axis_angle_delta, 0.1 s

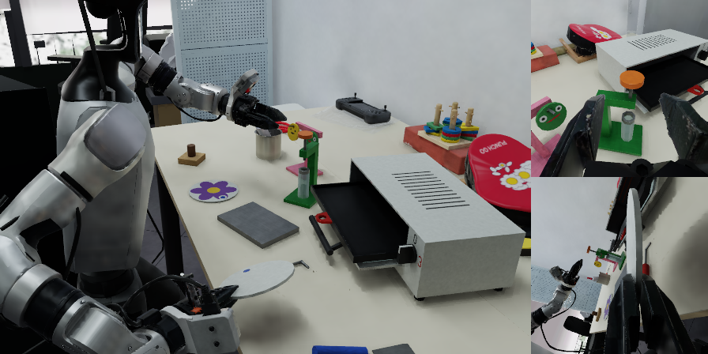R 126 -234 72, 87 49 0, 19 -33 -93, 4. L 343 161 176, 72 -68 -18, -68 -73 2, 49. Camera -17 -776 510, 30 85 -42, 94 -33 0

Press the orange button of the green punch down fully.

right position: 1.1 1.8 2.2; rotation: -0.84 -0.52 0.13 11.5; gripper: 0.0
left position: 0.0 0.0 0.0; gripper: 5.0
